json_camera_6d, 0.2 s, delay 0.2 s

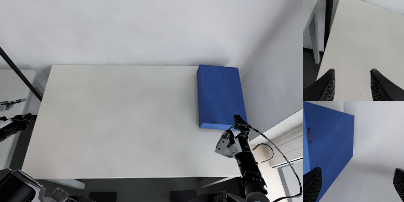R 316 95 743, 1 -72 70, 5 -69 -72, 89. L -481 66 723, 7 -33 94, 96 -24 -15, 45. Camera 850, 3 -48 -87
{"right": {"position": [0.316, 0.095, 0.743], "rotation": [-0.999, -0.046, -0.026, 0.051, -0.695, -0.718], "gripper": 0.089}, "left": {"position": [-0.481, 0.066, 0.723], "rotation": [-0.274, -0.914, -0.301, 0.959, -0.238, -0.152], "gripper": 0.045}}

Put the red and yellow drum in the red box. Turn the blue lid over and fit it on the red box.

{"done": true}
